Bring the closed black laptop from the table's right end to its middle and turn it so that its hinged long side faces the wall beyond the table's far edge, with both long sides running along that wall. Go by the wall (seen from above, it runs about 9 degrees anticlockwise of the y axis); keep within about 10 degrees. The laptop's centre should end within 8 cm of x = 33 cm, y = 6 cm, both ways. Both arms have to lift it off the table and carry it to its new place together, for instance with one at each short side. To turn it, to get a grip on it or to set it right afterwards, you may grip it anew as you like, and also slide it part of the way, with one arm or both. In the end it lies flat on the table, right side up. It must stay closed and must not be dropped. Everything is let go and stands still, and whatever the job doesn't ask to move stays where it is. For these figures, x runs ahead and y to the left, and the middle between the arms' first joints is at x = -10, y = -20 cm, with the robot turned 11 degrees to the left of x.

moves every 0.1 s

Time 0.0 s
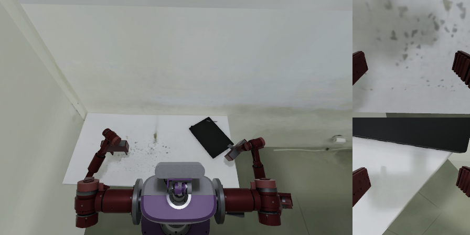C556 R607805385498596529574483565092e645786301 L407802379500600499600500501092e374782317

R500498501500499500500 L504498501500501500500
R498497502500497500500 L507496501500502500500
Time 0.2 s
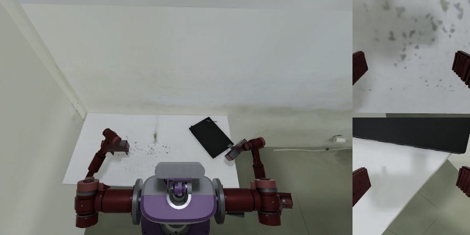C556 R606804385497596529574483565092e645786301 L408801379501600500600499500092e374782318

R498494506499494499500 L517493503501504500500e494491512
R498491509499491499500 L525491505501506500500e494488519
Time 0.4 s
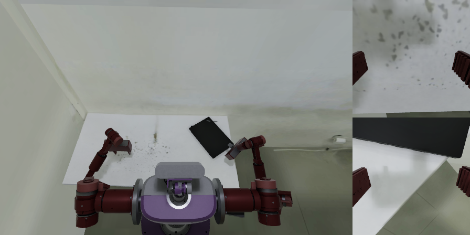C556 R606802387496596528570483569092e646785305 L414800380502600500600498496092e374781321

R497487515499488499500 L534489508502509500500
R497486518498485499500 L545487509503511499500
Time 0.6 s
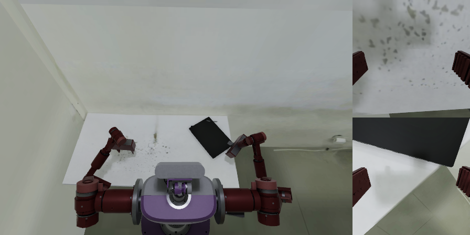C556 R606800389495596526565483575092e646784308 L419798381502600501600498492092e375779324

R496485523498483499500e509485535 L553487510503512499500
R496485526497483499500e509482537 L558487512503512499500e519485536
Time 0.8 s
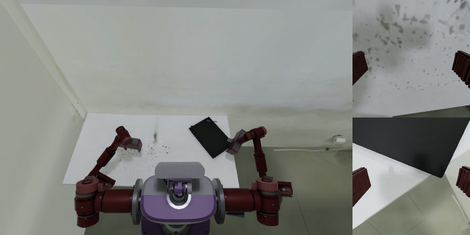C556 R605797394492597524554484583092e648781316 L431795383504600504598496482092e382779330

R497486527498483499500 L559488512503512499500e517482536
R496487527498483499500 L557489512504512499500
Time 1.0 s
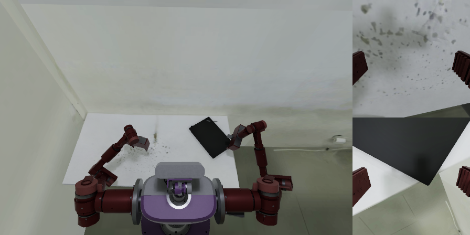C556 R605793402489597520539486591092e649776326 L447792386507600506596495471092e387775340

R496488527498483499500 L559490512504512499500
R496489528498483499500 L559491512503512499500
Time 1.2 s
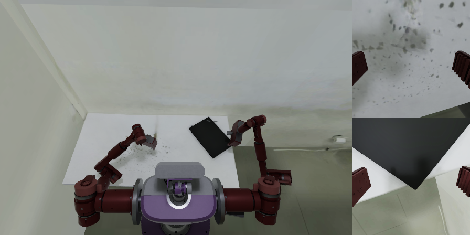C556 R604791408488598517527487596092e648772333 L460790389509599508593495463092e395772345

R496490529498483498500e501478533 L559492512503512499500e530481528
R496491529498483498500e501477532 L559493512504512499500e528479527
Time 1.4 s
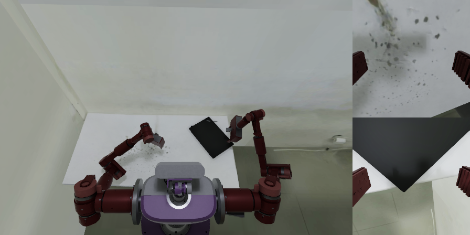C556 R604789414487598513513489599092e648768340 L474788391512599510589494454092e402769351

R497492529497483499500 L558493513504512499500
R496493529497483499500 L558494512504512499500
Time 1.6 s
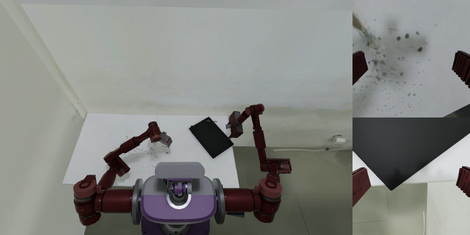C556 R603787420486599509500491600092e647763346 L487787394514598511584494446092e409765355

R495494529498483498500 L559495512504512499500
R495494530498483499500 L560495512504513500500
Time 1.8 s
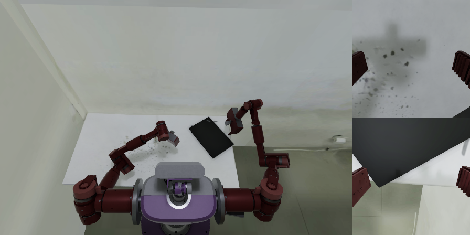C556 R603786425486599506490493599092e645760351 L497786396516598512580494440092e415763358

R496496530498482499500 L559496512504512500500
R496497530498482498500 L559497512503512499500
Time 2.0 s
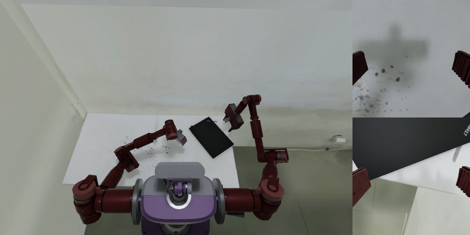C556 R602785433486599501472495596092e642754358 L513785399519597514572496430092e426757361

R496500527498484498500 L555499511503511499500
R495502525498486499500e476486521 L551500511503510499500e528472511
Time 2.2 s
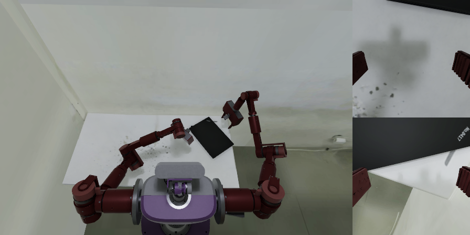C556 R601786439487599498461497592092e638750363 L526785401522597514566496425092e433752363

R496506522498488499500e475490517 L544503510503508500500e523472511
R495510518498490499500 L538504510503507500500
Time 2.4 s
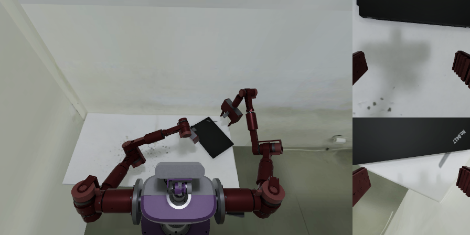C556 R600786442487599496455498589092e634748366 L533785403523596515562497422092e437748365

R497512511499492499500 L532507508502506500500
R498513506499493499500 L526510507502504501500
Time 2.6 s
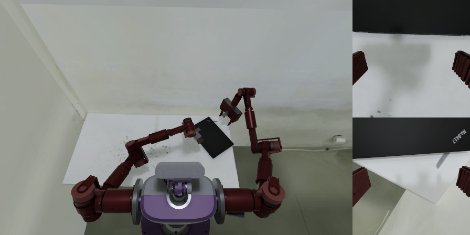C556 R600789445488599494448499585092e632746368 L543788405525596515557497418092e443745364

R498512502499495499500 L515513505501503501500e507485505
R498510500e488508499 L507515503e498488507
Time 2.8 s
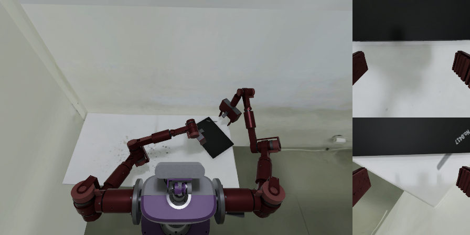C556 R600791446488599494446499584092e631746368 L547789404526595514555497416092e445743364

R499507500e487509499 L499512504
R498505499 L497508503
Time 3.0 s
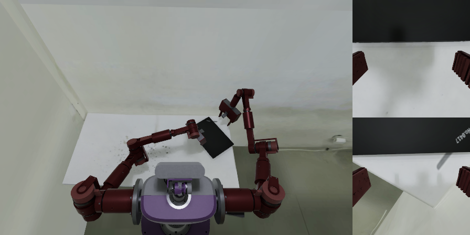C556 R600792446489599494446499584092e628748368 L547792405526595514555498416092e444742365

R498503499 L497505502
R498502500 L497502502e496493505
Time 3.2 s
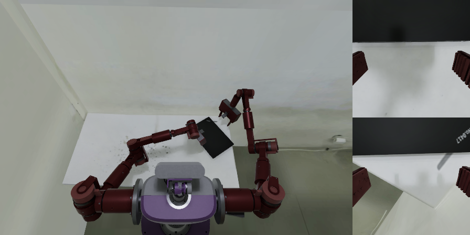C556 R600793446489599494446499584092e628748368 L547792404526595514555498416092e444742365

L496501503e496493505
L496501503
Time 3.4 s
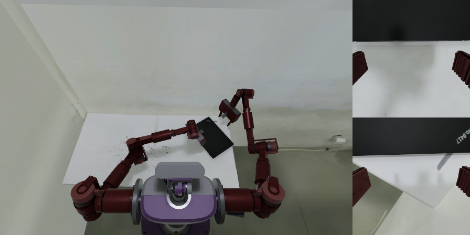C556 R600793446489599494446499584092e628748368 L547793404526596514555498416092e444741366

L497501502
L496501503
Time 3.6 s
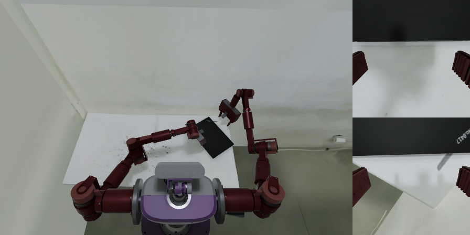C556 R600793446489599494446499584092e628748368 L547793405526596514555498416092e444741366

L498501502
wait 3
R501506498 L501506501
R502512496 L503511502501500499500
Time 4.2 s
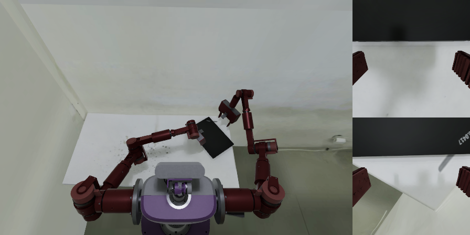C556 R600794446489599493446499584092e628749367 L547794405525596515555498417092e444741366

R502521495 L505520502
R502529494 L505529502501500499500e497504499
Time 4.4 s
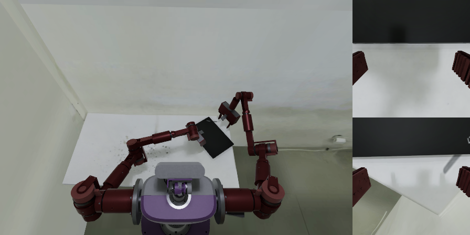C556 R600800445489599494446499584092e628752365 L548800406526595516555499417092e444743365

R501532495e493519489 L504531502e496504500
R501532496e491518490 L502532502501499499500
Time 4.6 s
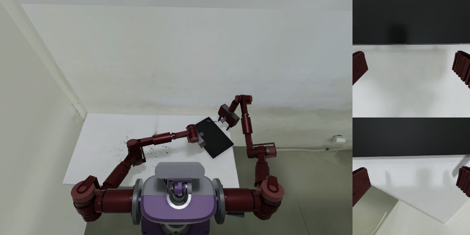C556 R601807444489599494445499584092e627756363 L549806406527595517555499417092e443744364

R500527496 L502527501
R500523497500499500500 L501523500
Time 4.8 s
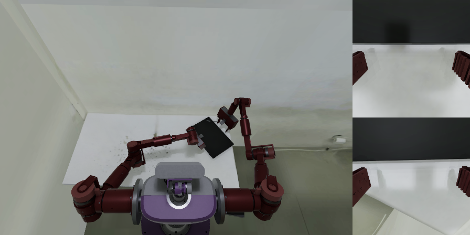C556 R601812443489599494445499584092e627758361 L550812407527595517556499417092e443746363

R500517499 L501516500e499499501
R500512499 L501512500e498496503
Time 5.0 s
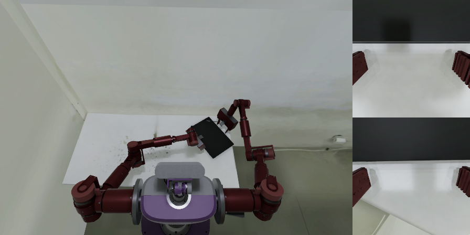C556 R601815443489599494445499583092e626759360 L550815406527595517556499417092e443746363

R498507499 L501507502
R497504498e492506498 L502503502
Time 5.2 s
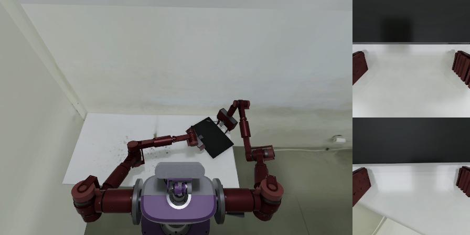C556 R601817443489599494445499583092e626760360 L550817407527595517556499417092e443746363

R496502497e491506497 L503502502
R494502496 L504501502
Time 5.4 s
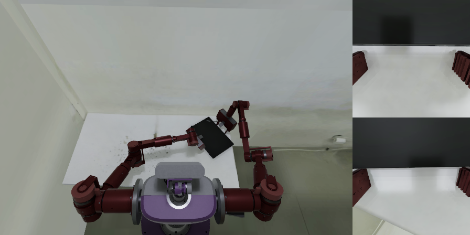C556 R600817442489599494445499583092e624761359 L550817408527595517556499417092e444746363

R494501496 L504500502e503490504
R495500497 L504500503e502489505
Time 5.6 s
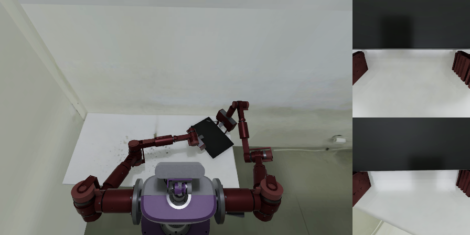C556 R599817442490599495445499583092e624762359 L551817408527595517556499417092e445744364

R496500497 L503499504
R495500497 L503499502
